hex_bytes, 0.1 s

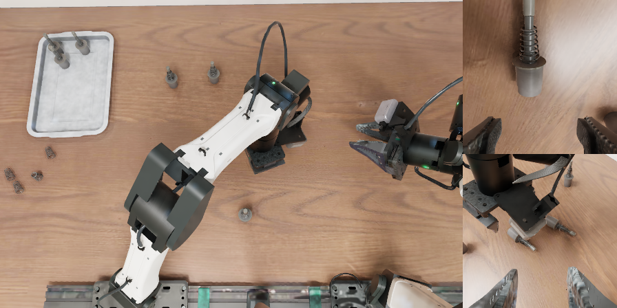R 224 675 259, -76 50 41, 48 2 88, 36. L 36 810 268, -7 99 -8, 37 -5 -93, 51. Camera 888, -2 95 32, 100 2 0

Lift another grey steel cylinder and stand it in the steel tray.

800800800800800800A0F80B7EA8258137D37F376F
